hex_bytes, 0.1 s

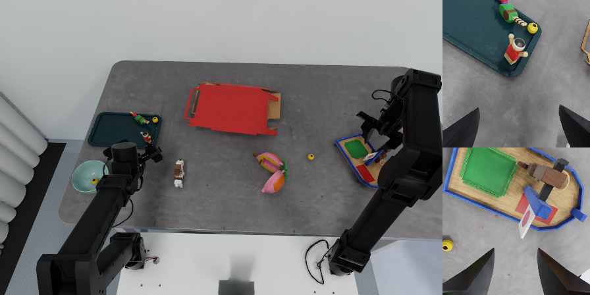R 468 711 450, 1 100 -5, 66 -4 -75, 37. L -263 768 447, -3 65 76, 87 -36 34, 71. Camera 872, -1 85 53, 100 1 0

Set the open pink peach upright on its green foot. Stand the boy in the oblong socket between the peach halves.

7BB7C27FD7EB7FC72190784082684A87777778D450
